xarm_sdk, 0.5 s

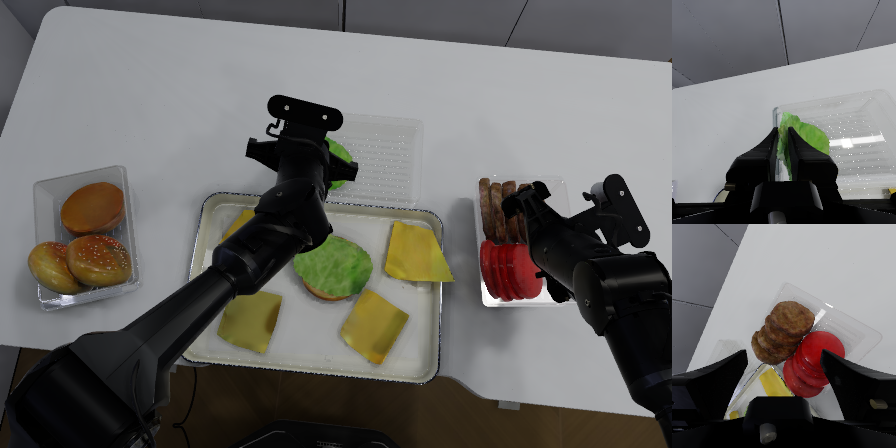R 390 -226 130, 52 4 -85, -67 -61 -43, 98. L 499 86 113, 75 9 -66, -5 -98 -19, 13. Camera 156 11 759, 33 3 -95, 11 -99 1
right.set_servo_cartesian([389.5, -226.4, 129.5, -153.1, -16.6, -56.0])
right.set_gripper_position(832)
left.set_servo_cartesian([498.8, 86.2, 112.9, -163.7, -46.9, -14.9])
left.set_gripper_position(108)

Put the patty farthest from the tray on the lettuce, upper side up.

right.set_servo_cartesian([391.8, -245.8, 121.9, -151.7, -13.7, -67.0])
right.set_gripper_position(843)
left.set_servo_cartesian([498.8, 86.2, 113.1, -163.7, -46.9, -14.8])
left.set_gripper_position(64)
